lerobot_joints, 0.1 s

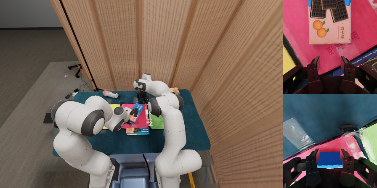R joints 12 48 5 -81 10 114 -8, 621 -33 50, -31 15 -94, -45 -89 1, 44. L joints -15 5 -6 -165 9 182 -49, 362 90 62, 19 -9 -98, -44 -90 0, 45. Camera -116 -47 1087, 63 1 -78, 3 -100 0
{"right_j1.pos": 11.7, "right_j2.pos": 48.5, "right_j3.pos": 5.0, "right_j4.pos": -81.3, "right_j5.pos": 9.9, "right_j6.pos": 113.8, "right_j7.pos": -8.0, "right_grip.pos": 52, "left_j1.pos": -15.4, "left_j2.pos": 5.1, "left_j3.pos": -5.8, "left_j4.pos": -165.0, "left_j5.pos": 9.0, "left_j6.pos": 181.9, "left_j7.pos": -49.3, "left_grip.pos": 53}

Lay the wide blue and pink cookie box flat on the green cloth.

{"right_j1.pos": 11.7, "right_j2.pos": 48.8, "right_j3.pos": 5.3, "right_j4.pos": -82.7, "right_j5.pos": 9.8, "right_j6.pos": 115.6, "right_j7.pos": -9.2, "right_grip.pos": 53, "left_j1.pos": -20.1, "left_j2.pos": 10.7, "left_j3.pos": -0.7, "left_j4.pos": -162.6, "left_j5.pos": 9.5, "left_j6.pos": 185.2, "left_j7.pos": -49.7, "left_grip.pos": 53}
